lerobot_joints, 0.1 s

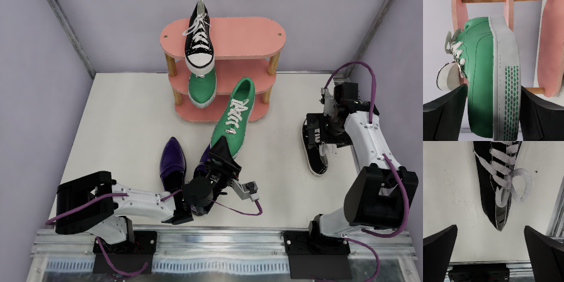R joints -8 85 69 -57 0 -7, 295 -348 142, 33 -5 -94, -3 -100 4, 88. L joints -76 86 33 54 -45 94, 232 -11 241, 86 -52 0, 1 2 -100, 59. Camera -165 7 947, 51 2 -86, 1 -100 -2
{"right_j1.pos": -8.5, "right_j2.pos": 85.0, "right_j3.pos": 69.5, "right_j4.pos": -56.6, "right_j5.pos": 0.3, "right_j6.pos": -6.8, "right_grip.pos": 99, "left_j1.pos": -75.7, "left_j2.pos": 85.6, "left_j3.pos": 32.6, "left_j4.pos": 54.5, "left_j5.pos": -44.6, "left_j6.pos": 94.2, "left_grip.pos": 67}

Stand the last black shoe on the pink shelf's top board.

{"right_j1.pos": -8.4, "right_j2.pos": 85.0, "right_j3.pos": 69.2, "right_j4.pos": -56.5, "right_j5.pos": 3.0, "right_j6.pos": -6.7, "right_grip.pos": 100, "left_j1.pos": -73.5, "left_j2.pos": 86.1, "left_j3.pos": 34.0, "left_j4.pos": 54.3, "left_j5.pos": -41.4, "left_j6.pos": 94.2, "left_grip.pos": 21}
